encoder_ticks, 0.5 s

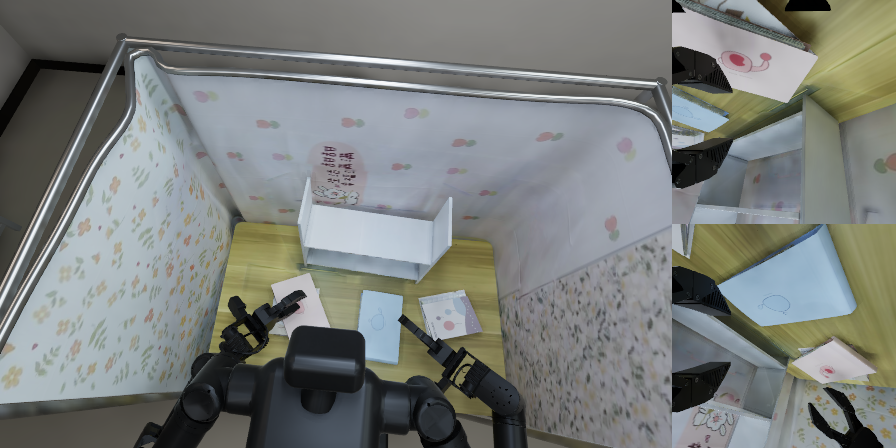R joints 68 -29 -52 -137 66 -55 -3, 227 -243 139, 62 65 -44, 10 49 86, 60. L joints 55 27 11 -157 117 21 40, 266 98 131, 57 -61 -55, 43 -35 83, 58. Camera 33 -16 1280, 41 2 -91, 9 -100 2
2827,1715,1454,495,2794,1426,2019,60,2673,2356,2176,267,3384,2285,2502,58

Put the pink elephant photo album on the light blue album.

2717,1620,1591,490,2916,1437,2000,60,2854,2261,2292,259,3242,2344,2343,59
